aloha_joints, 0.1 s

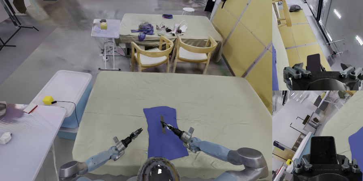R joints -143 -28 70 99 142 12 -34, 554 -150 209, 66 73 -18, 28 -46 -84, 71. L joints 27 -42 48 -87 -129 -4 51, 497 22 198, 56 -76 32, -35 13 93, 99. Camera -45 72 1269, 67 1 -74, 3 -100 2
[0.465, -0.736, 0.833, -1.513, -2.253, -0.062, 0.892, 0.96, -2.504, -0.491, 1.215, 1.727, 2.477, 0.205, -0.601, 0.69]

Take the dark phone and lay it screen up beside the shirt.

[0.523, -0.672, 0.774, -1.505, -2.236, 0.000, 0.942, 0.96, -2.345, -0.383, 1.162, 1.710, 2.309, 0.056, -0.437, 0.29]
